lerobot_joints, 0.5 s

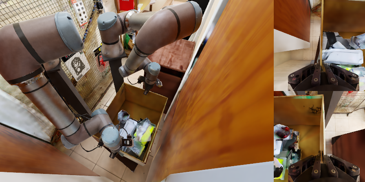R joints -74 -21 141 -205 -93 -31, -229 -406 -88, 7 8 -99, 75 -66 0, 7. L joints -73 -23 90 -157 -90 -31, -575 -91 -95, 1 1 -100, 75 -66 0, 7. Camera -752 -154 746, 55 -18 -81, -30 -95 0
{"right_j1.pos": -73.5, "right_j2.pos": -20.7, "right_j3.pos": 141.3, "right_j4.pos": -204.9, "right_j5.pos": -93.2, "right_j6.pos": -31.2, "right_grip.pos": 7, "left_j1.pos": -73.4, "left_j2.pos": -22.7, "left_j3.pos": 90.3, "left_j4.pos": -156.6, "left_j5.pos": -90.4, "left_j6.pos": -31.4, "left_grip.pos": 8}

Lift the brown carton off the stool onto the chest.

{"right_j1.pos": -58.6, "right_j2.pos": -46.5, "right_j3.pos": 143.5, "right_j4.pos": -180.7, "right_j5.pos": -91.7, "right_j6.pos": -16.2, "right_grip.pos": 0, "left_j1.pos": -66.3, "left_j2.pos": -34.3, "left_j3.pos": 91.7, "left_j4.pos": -146.6, "left_j5.pos": -89.9, "left_j6.pos": -23.8, "left_grip.pos": 0}
